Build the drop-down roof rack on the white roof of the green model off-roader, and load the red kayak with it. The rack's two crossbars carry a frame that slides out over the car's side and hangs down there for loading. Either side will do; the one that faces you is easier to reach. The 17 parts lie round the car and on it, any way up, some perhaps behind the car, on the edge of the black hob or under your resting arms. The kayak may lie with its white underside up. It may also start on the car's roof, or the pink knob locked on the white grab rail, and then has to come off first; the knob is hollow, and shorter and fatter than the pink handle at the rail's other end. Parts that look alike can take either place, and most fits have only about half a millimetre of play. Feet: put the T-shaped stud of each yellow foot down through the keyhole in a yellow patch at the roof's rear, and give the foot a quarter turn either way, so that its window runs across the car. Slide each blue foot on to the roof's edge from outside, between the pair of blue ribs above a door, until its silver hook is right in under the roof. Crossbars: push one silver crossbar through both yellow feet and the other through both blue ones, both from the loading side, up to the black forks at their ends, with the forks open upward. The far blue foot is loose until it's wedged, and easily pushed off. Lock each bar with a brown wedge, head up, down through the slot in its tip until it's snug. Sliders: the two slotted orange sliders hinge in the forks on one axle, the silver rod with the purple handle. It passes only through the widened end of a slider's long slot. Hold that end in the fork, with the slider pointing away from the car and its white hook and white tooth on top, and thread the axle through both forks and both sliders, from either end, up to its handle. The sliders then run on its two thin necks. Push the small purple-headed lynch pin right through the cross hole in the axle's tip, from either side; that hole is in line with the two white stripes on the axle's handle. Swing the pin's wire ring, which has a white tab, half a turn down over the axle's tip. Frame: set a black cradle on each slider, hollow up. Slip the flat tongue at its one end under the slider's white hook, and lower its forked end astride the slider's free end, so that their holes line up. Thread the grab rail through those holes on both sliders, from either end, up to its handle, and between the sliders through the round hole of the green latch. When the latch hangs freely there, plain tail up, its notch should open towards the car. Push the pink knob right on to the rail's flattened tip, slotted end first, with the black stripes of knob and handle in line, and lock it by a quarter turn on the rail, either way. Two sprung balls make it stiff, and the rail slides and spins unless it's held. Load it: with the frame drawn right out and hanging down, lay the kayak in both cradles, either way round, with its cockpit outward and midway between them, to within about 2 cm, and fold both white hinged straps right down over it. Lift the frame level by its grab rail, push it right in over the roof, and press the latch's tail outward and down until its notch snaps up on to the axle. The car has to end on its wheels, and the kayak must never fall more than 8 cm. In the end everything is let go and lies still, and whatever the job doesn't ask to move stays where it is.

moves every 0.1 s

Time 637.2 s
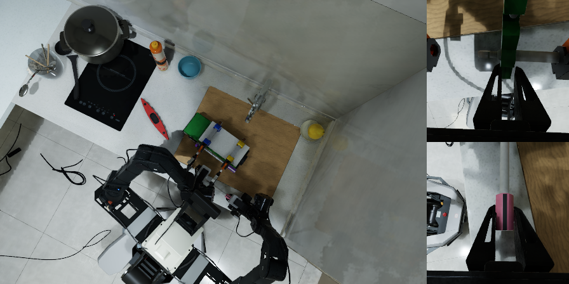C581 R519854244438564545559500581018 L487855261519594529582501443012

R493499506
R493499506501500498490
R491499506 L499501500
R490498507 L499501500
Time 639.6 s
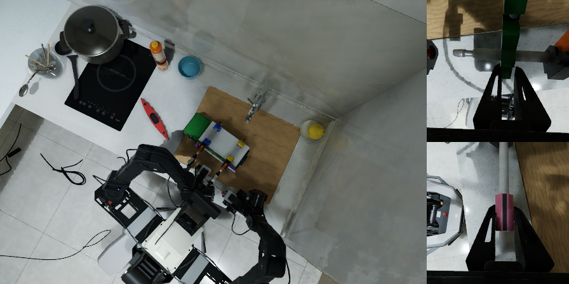C581 R515854247441567544560501580018 L487855261519594529583500444012

R500499499
R501499499
hold
R499498501 L498501501
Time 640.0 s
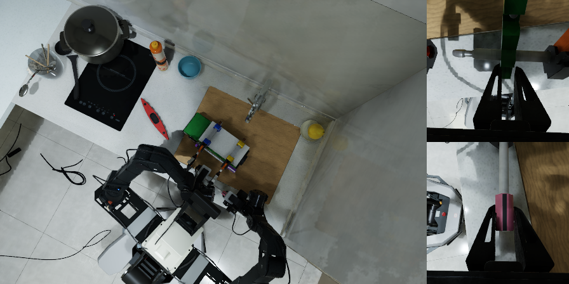C581 R515854247441567544560500580018 L487855261520594528583499444012

R499498501 L498501501
R499498501 L498501501
R499498501 L498501501
R499498500 L498501501
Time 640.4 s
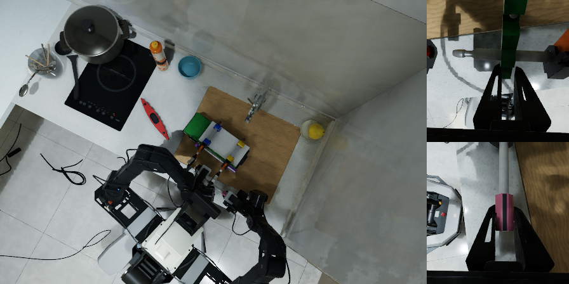C581 R515854247440567545559499580018 L487855261520594528583499444012

R499498500 L498501501
L498501501
L498501501
L498501501
L498501501
L498501501
L498501501
L498501501501501501515
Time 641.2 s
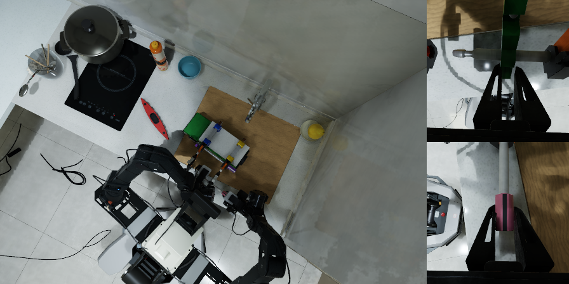C581 R515854247440566545559499580018 L487855261519594527582500443013

L498501501501501501515
L499500502501500500511
L505495504501499497500
L505495504
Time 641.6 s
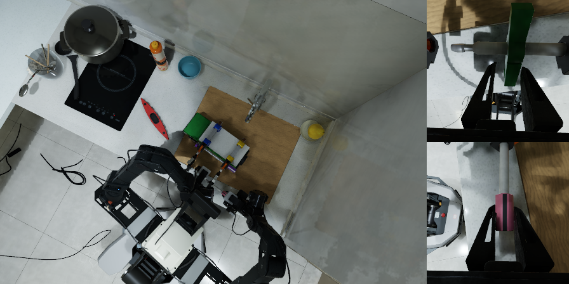C581 R515854247440566545559499581018 L485857260517595527581502441025

L504496503
L503497502
L501487499
L499476496
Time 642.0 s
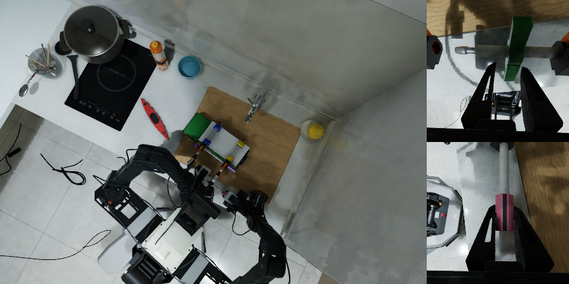C581 R515854247440566545559499581018 L485854261518594528582502442025

L491472498502506503540
L485475502504512506540
L480484506505515508540
L480490508506516508533
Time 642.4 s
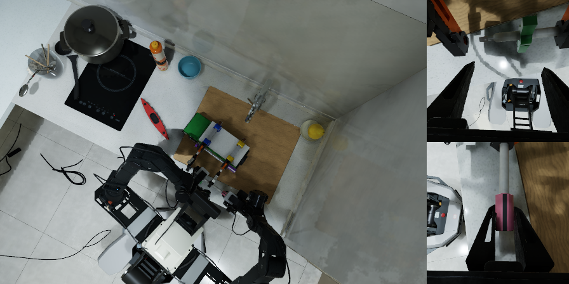C581 R515854247440566545559499581018 L480846262515594531570512430079

L479494509506516508520
L478495509505516509507
L478495510505516509500
L479494510505515509500
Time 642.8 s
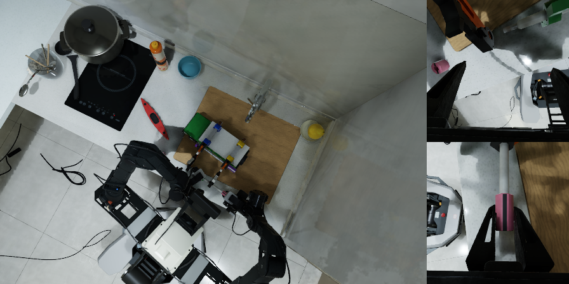C581 R515854247440566545559499581018 L472844265511593535550526417092

L480494510505515509500
L481494509505516509500
L481494510505516509500
L481494510505516509500
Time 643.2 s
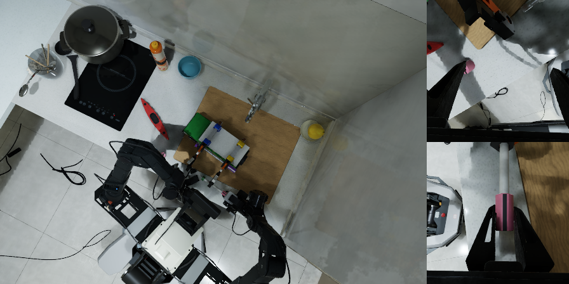C581 R515854247440566545559499581018 L465842269508591540526537411092

L481494511505515509500
L481494510505516510500
L482493510505516510500
L483493511504516509500
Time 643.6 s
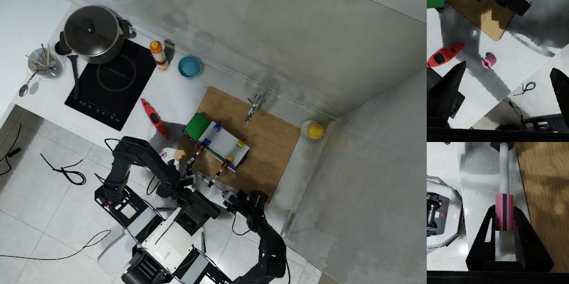C581 R515854247440566545559499581018 L458839273505589545499545411092

L484494511504515509500
L484494511505515509500
L486495510505516509500
L487496509505516509500
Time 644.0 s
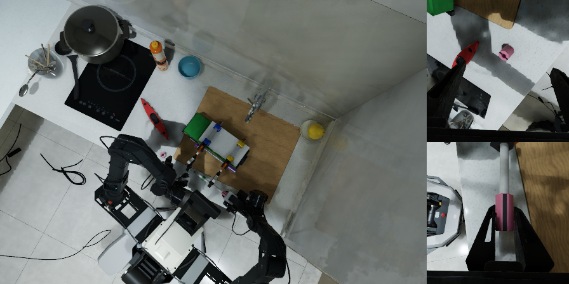C581 R515854247440566545559499581018 L453837277505586550474549417092

L490498508506515509500
L491499507506515509500
L492500507506516510500
L493500507507516510500
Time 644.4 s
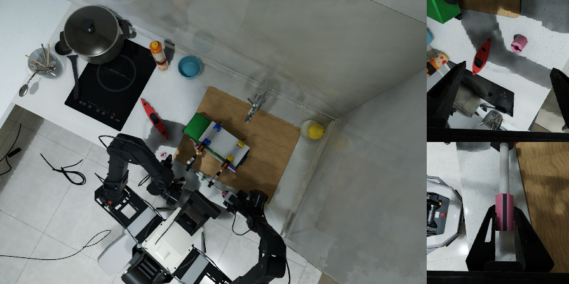C581 R515854247440566545559499581018 L450837280506582556450551430092

L494500506507515509500
L493501506506515510500
L494501506506516511500
L494501506507515510500
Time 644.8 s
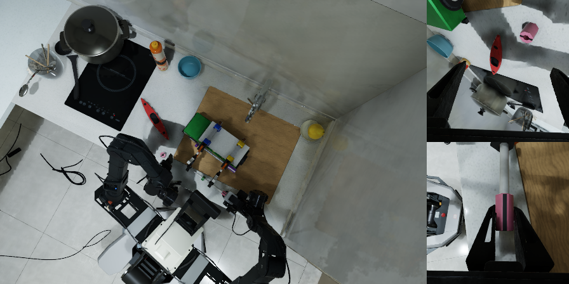C581 R515854247440566545559499581018 L448837283508578562429548449092

L495501504506515509500
L495501502506516510500
L496501497505516507500
L497501493504517507500
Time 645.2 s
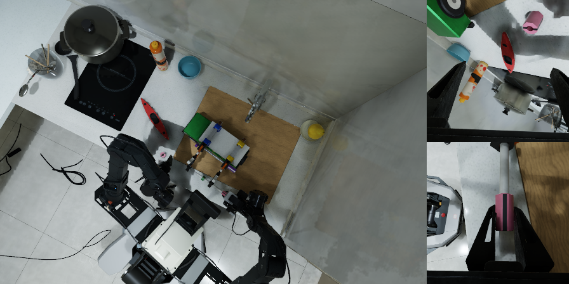C581 R515854247440566545559499581018 L447837283514574566415543469092

L499502486503519505500
L500503482502520503500
L499503479502520502500
L500502478502520501500
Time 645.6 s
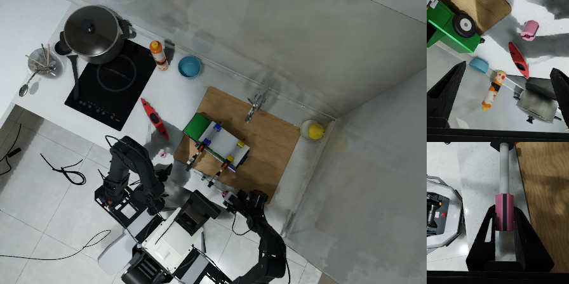C581 R515854247440566545559499581018 L447837276528573562409541493092

L500501477503521500500
L500500478503520499500
L500499477503520499500
L501498479502517498500
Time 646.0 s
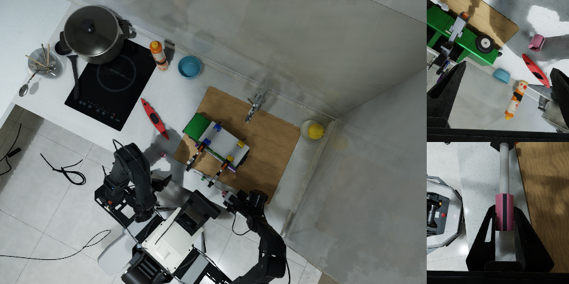C581 R515854247440566545559499581018 L447837267545571554412543517092

L501498483502513499500
L501499487501510499500
L501499489501508498500
L501499490501507498500
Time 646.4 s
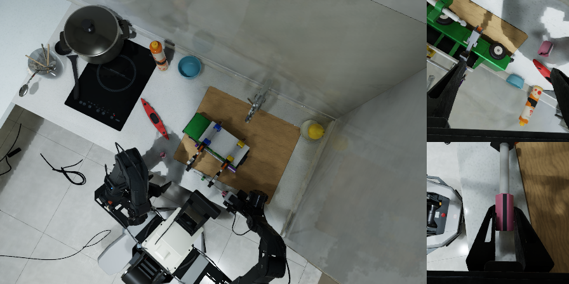C581 R515854247440566545559499581018 L447836263553570549415545528092

L500499491501506499500
L500499492501505499500
L500499492501505499500
L500499492501505499500
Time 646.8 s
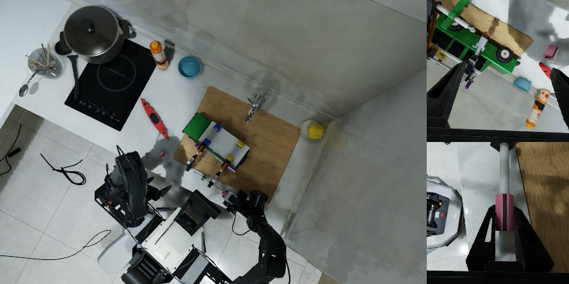C581 R515854247440566545559499581018 L448835259558568545419547535092

L500500495501503499500
hold
hold
hold
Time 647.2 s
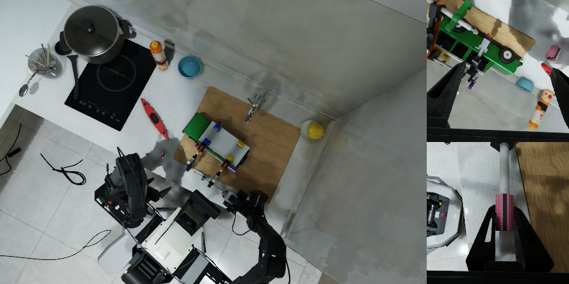C581 R515854247440566545559499581018 L448835258559567544419547536092

hold
R499498501498501499490
R497496501497502498490
R495498502498501498490
R494500504
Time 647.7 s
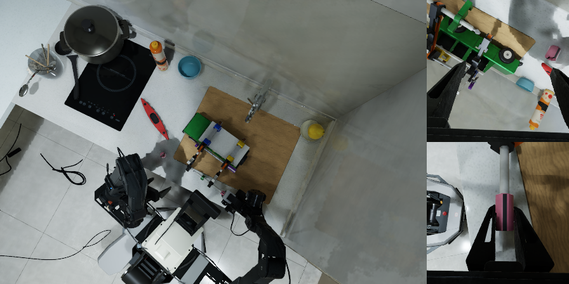C581 R514853247442569544561500579018 L448835258559567544420547537092

R494501505
R494501505
R496501503
R497501502
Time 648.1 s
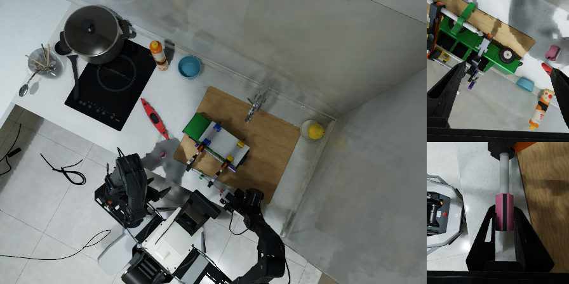C581 R513853248442569544561500580018 L448835258559567544420547537092

R498501501
hold
hold
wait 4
R498500502
